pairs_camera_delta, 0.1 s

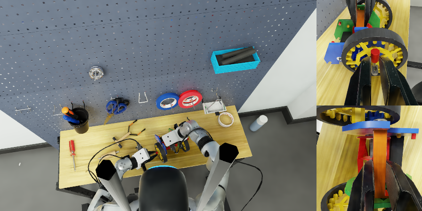R 59 168 1052, -44 46 77, -45 -86 25, 13. L -16 220 1018, 81 -21 54, 44 83 -33, 9. Camera 1128, 1 -43 -90

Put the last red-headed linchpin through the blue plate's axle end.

R: position x=+0 y=+0 z=+0 rotation rx=+0.1 ry=-0.1 rz=-0.1 grip=-13 | L: position x=-1 y=+1 z=+1 rotation rx=-0.1 ry=+0.0 rz=+0.0 grip=-9
